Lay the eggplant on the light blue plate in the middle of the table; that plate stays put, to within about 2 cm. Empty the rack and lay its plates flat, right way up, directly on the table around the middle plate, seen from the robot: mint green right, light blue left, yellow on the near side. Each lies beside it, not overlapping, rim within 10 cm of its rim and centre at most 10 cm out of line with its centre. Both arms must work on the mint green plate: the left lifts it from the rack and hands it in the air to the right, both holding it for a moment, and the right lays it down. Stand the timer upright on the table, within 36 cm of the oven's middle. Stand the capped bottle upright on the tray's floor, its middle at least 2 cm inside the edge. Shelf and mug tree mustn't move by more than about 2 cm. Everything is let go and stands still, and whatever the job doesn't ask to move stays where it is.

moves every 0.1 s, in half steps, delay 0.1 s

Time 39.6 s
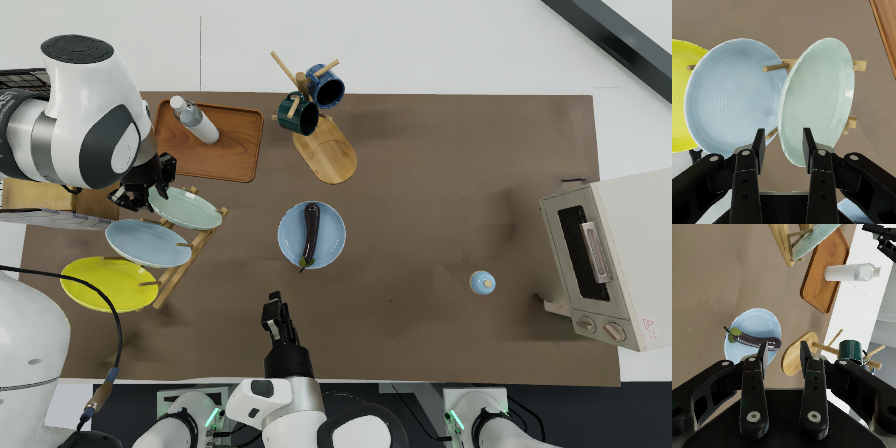C584 R470654229474571566475429566036e589579136 L403665278476590465549543576037e407596183

hold
hold
hold
hold
hold
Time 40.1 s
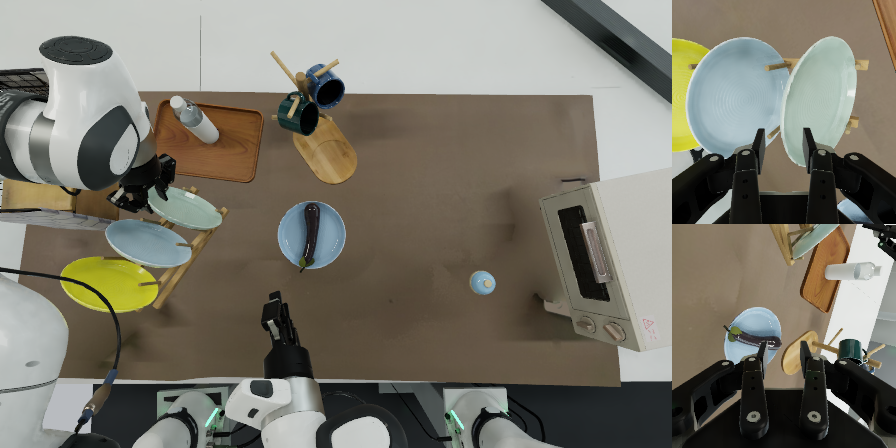C584 R471654229475571566475429566036e589579136 L403665277476590465549543576037e407596183

hold
L502502504
L496516498
L492530490
L488544482
L484550476
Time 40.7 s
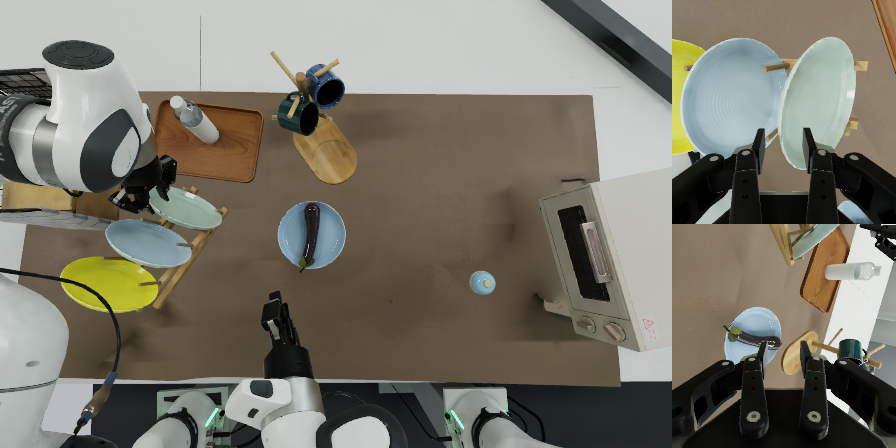C584 R471654229475571566475429566036e589579136 L402667277476591465549542576037e407596182

L484544476
L484536478
L486520484
L488506490
L490498496
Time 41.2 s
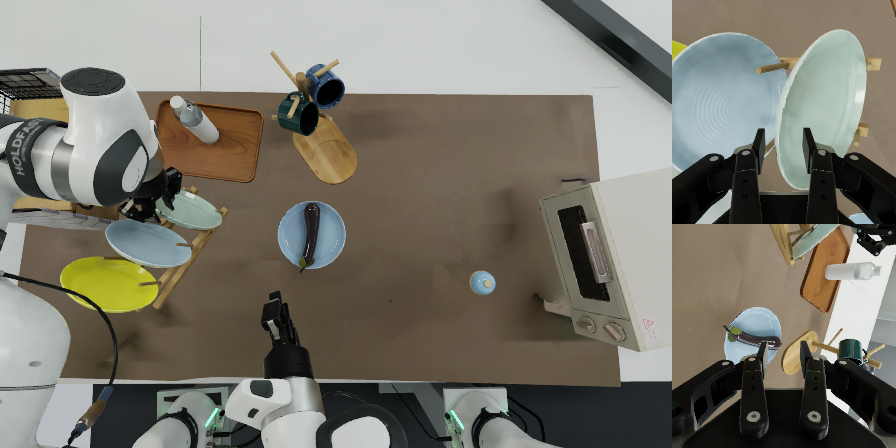C584 R471654229475571566475429566036e589579136 L401675273477591464550542575037e406594180

L490494500
L492494502502498504462
L492498502502498504462
L492500502500498504463
L494500502500500504478
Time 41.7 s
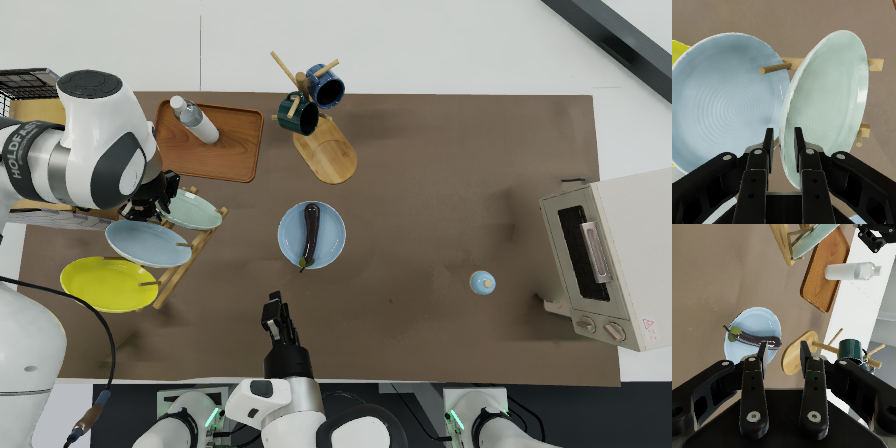C584 R471654229475571566475429566036e589579136 L400675273477591465550542576014e406593179

L496500502500500502493
L498502502500500502493
L498478500500500502493
L498454500
L498410498
L500372494
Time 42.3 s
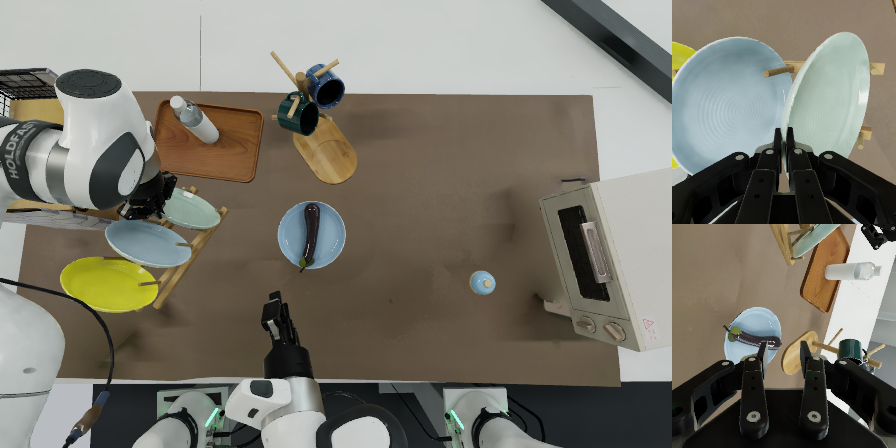C584 R471654229475571566475429566036e589579136 L399672273475590465549543576006e405592177

L502358496506506488493
L504360500512514478493
L510394498518524468493
L520424492520528460493
L538462486520530456493
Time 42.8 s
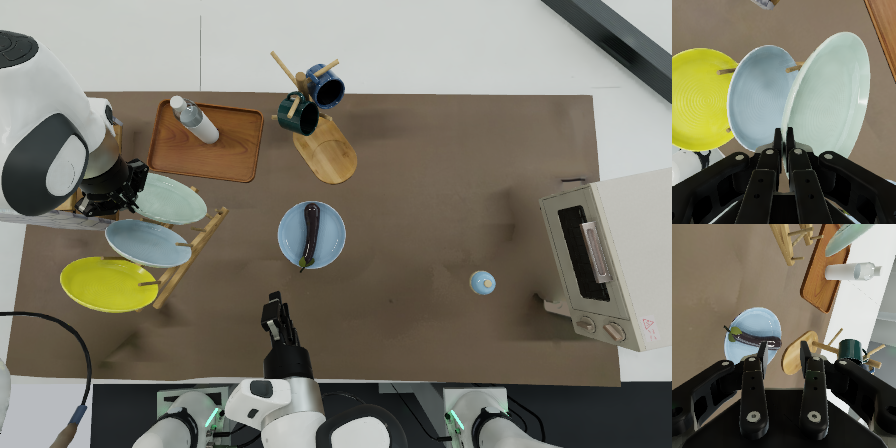C584 R470654229475571566475429566036e589579136 L399648273481595476557531576006e402588171

L552490479521530454493
L566512471521532452493
L574520463523532452493
L578524459523532454493
L578524455525532454493
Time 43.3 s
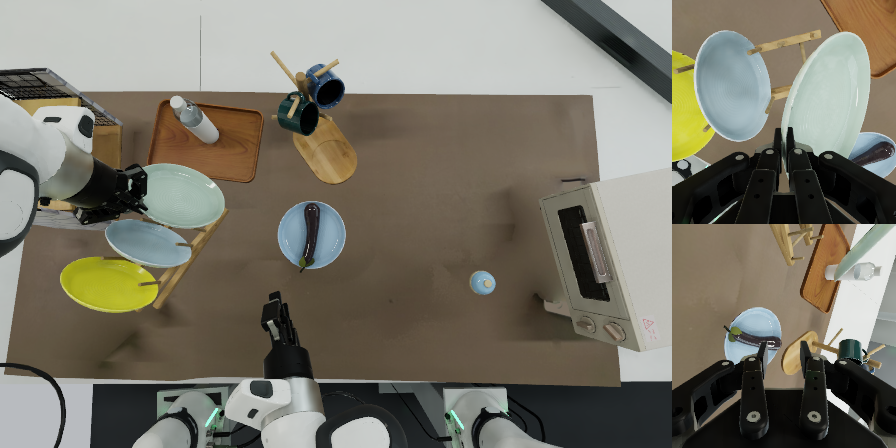C584 R470654229475571566475429566036e589579136 L407648272501599490573506568006e398583158

L580524455525532454493
L578524457527532454493
L576524459527532454493
L576524461530530456493
L576522463530530456493
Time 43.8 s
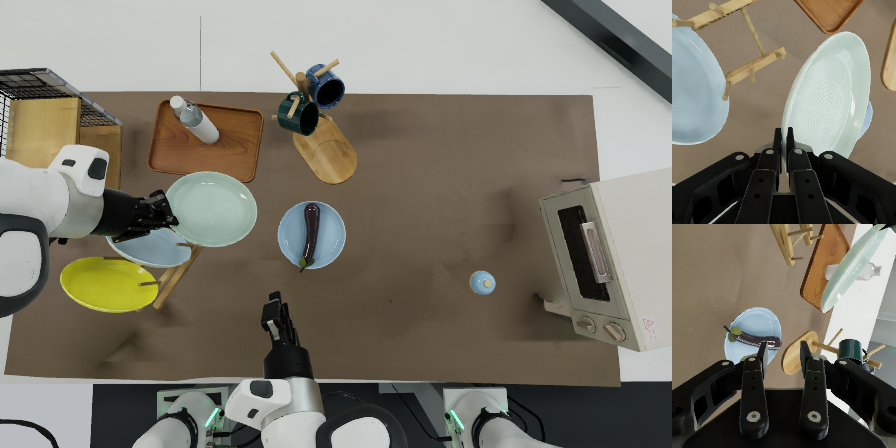C584 R470654229475571566475429566036e589579136 L421656265528596504582474551006e393580143

L576520465530530456493
L574518467530530456493
L568514471528528458493
L552504479524522466493
L546498485522518470493
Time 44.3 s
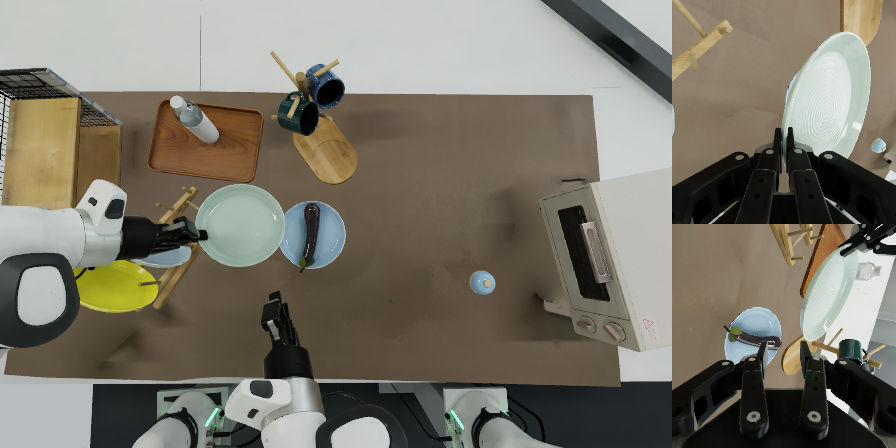C584 R471654229475571566475429566036e589579136 L432664259551586510580449532006e389580136

L542490492520516474493
L540486496518514476493
L536484498518512478493
L528480502516508482493
L526478502514508482493
